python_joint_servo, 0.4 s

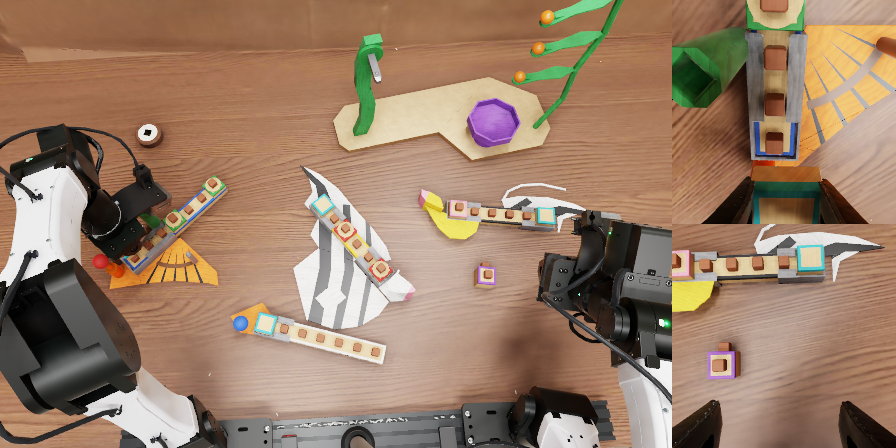R joints -11 50 45 -59 -3 -1, 212 -295 176, 48 -9 -87, -19 -98 0, 57. L joints 21 108 81 -63 -2 66, 320 379 96, -3 2 -100, -71 -70 1, 30. Camera 44 46 888, 34 -2 -94, -6 -100 0
right.servo_j([-0.194, 0.864, 0.788, -1.028, -0.047, -0.019])
right.gripper.move(0.057)
left.servo_j([0.367, 1.880, 1.405, -1.103, -0.034, 1.150])
left.gripper.move(0.030)

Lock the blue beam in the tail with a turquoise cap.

left.servo_j([0.371, 1.897, 1.377, -1.052, -0.043, 1.190])
left.gripper.move(0.000)
